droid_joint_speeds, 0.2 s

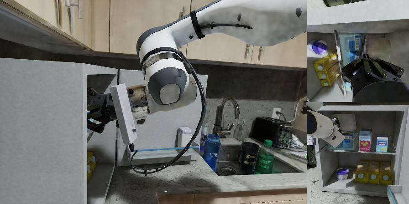R joints 7 -3 17 -124 127 155 -45, 617 306 363, 69 67 -26, 19 18 96, 7. Camera 164 495 489, 63 -76 -17, -76 -65 6

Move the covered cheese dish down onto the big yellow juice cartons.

[-0.03, -0.40, -0.16, -0.44, -0.18, -0.21, 0.17, 1.00]
